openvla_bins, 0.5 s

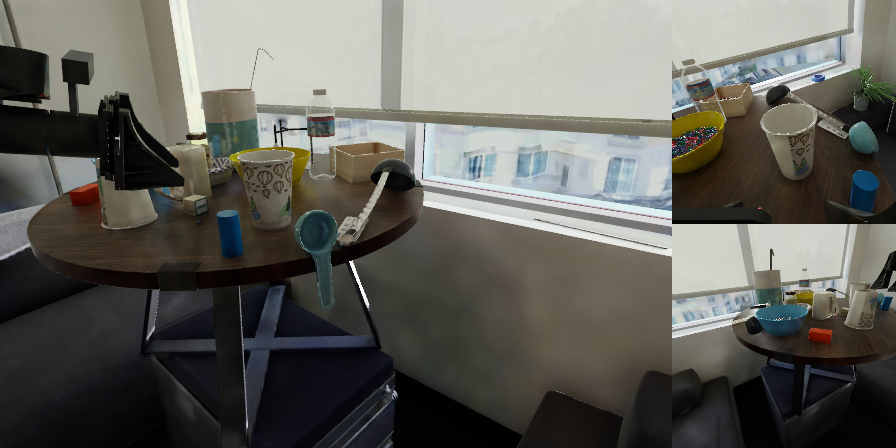R -239 -76 584, 89 -1 46, 41 45 -79, 74. Camera 240, -3 -93 -37

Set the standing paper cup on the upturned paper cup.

151 148 151 105 141 133 255
